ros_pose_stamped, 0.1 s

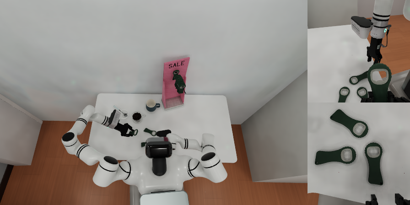R 182 -51 70, 9 7 -99, 16 -99 -6, 40. L 272 173 233, -19 -72 -66, -97 26 0, 29. Camera -107 21 1411, 46 0 -89, -3 -100 -1
right_pose: {position: {x: 0.1820, y: -0.0513, z: 0.0704}, orientation: {x: -0.995, y: -0.080, z: -0.045, w: 0.031}}
right_gripper: {position: 0.0395}
left_pose: {position: {x: 0.2718, y: 0.1730, z: 0.2334}, orientation: {x: 0.556, y: -0.723, z: 0.251, w: 0.324}}
left_gripper: {position: 0.0290}

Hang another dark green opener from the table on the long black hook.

right_pose: {position: {x: 0.1788, y: -0.0496, z: 0.0662}, orientation: {x: -0.996, y: -0.076, z: -0.041, w: 0.032}}
right_gripper: {position: 0.0392}
left_pose: {position: {x: 0.2720, y: 0.1731, z: 0.2336}, orientation: {x: 0.556, y: -0.723, z: 0.251, w: 0.324}}
left_gripper: {position: 0.0000}
